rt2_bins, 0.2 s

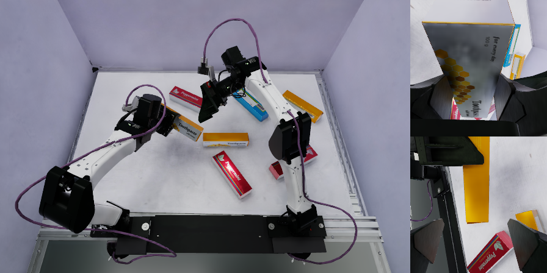R 358 15 227, -19 84 -51, 73 -23 -64, 91. L 355 127 182, 73 -21 -65, 50 -49 72, 44. Camera -160 6 960, 49 1 -87, 0 -100 -1

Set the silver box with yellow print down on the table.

0 128 128 128 128 128 128 2 128 128 128 128 127 128 152
